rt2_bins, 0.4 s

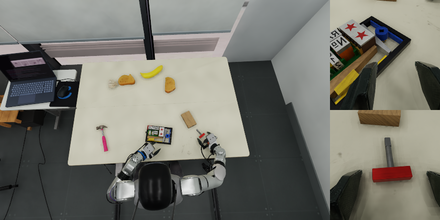R 268 -305 9, 75 40 -52, 47 -88 0, 77. L 214 6 59, 48 -74 -47, -84 -54 0, 44. Camera 68 -35 1104, 35 -2 -94, -7 -100 0

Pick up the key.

0 128 128 128 128 128 128 31 128 128 128 128 128 128 114
